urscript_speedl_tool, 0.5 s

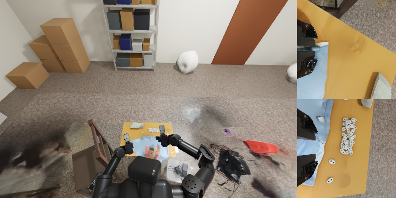R 132 1205 540, -5 85 52, 99 -1 11, 29. L -204 1294 493, -19 87 46, 92 0 39, 9. Camera 1309, 1 75 67, 100 -1 0

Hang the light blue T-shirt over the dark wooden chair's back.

speedl(in_tool([-0.083, 0.173, -0.102, -0.06, -0.03, 0.08]), a=5) # right
rq_move(163) # right
speedl(in_tool([0.020, 0.007, -0.047, 0.00, -0.01, 0.00]), a=5) # left
rq_move(255) # left
